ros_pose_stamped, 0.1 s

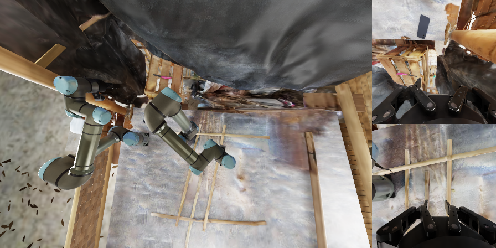R -85 -517 184, 0 0 -100, -19 -98 0, 50. L 374 271 420, 48 0 -88, -1 100 0, 88. Camera 21 -292 1103, 15 4 -99, 6 -100 -3
right_pose: {position: {x: -0.0853, y: -0.5173, z: 0.1836}, orientation: {x: 0.996, y: -0.093, z: 0.001, w: 0.000}}
right_gripper: {position: 0.0499}
left_pose: {position: {x: 0.3737, y: 0.2708, z: 0.4197}, orientation: {x: -0.007, y: 0.968, z: 0.000, w: 0.249}}
left_gripper: {position: 0.0876}

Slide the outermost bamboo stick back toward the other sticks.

right_pose: {position: {x: -0.0914, y: -0.4807, z: 0.1545}, orientation: {x: 0.996, y: -0.093, z: 0.000, w: 0.001}}
right_gripper: {position: 0.0496}
